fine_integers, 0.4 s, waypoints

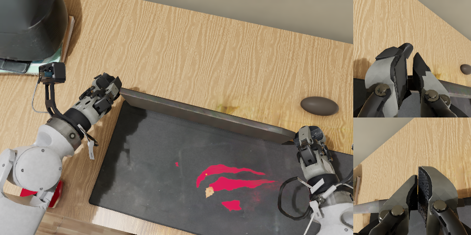R 463 -170 149, 90 32 -30, 0 -69 -72, 0. L 472 238 145, 89 -33 -31, -1 -70 71, 0. Camera 223 44 873, 27 7 -96, 23 -97 0
46277,-16954,14902,-20376,5417,-12769,0,47228,23833,14538,20550,5178,12625,0

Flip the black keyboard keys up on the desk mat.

44122,-16013,14443,-18009,3723,-15142,0,44503,22628,14378,18075,3762,15214,0
